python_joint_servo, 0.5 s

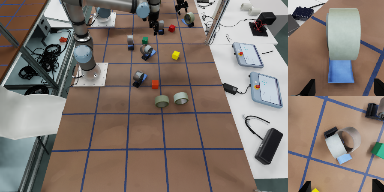R joints 101 -84 100 -107 -91 -188, 497 -148 240, 1 0 -100, -32 95 0, 88. L joints -70 -139 -74 -48 53 74, 840 370 62, 33 -52 -79, -84 -54 1, 88. Camera 430 -1154 989, -1 50 -86, 100 0 -1
right.servo_j([1.756, -1.473, 1.739, -1.866, -1.581, -3.281])
right.gripper.move(0.088)
left.servo_j([-1.216, -2.425, -1.283, -0.830, 0.918, 1.291])
left.gripper.move(0.088)

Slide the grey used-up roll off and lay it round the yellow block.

right.servo_j([1.772, -1.475, 1.872, -2.026, -1.582, -3.905])
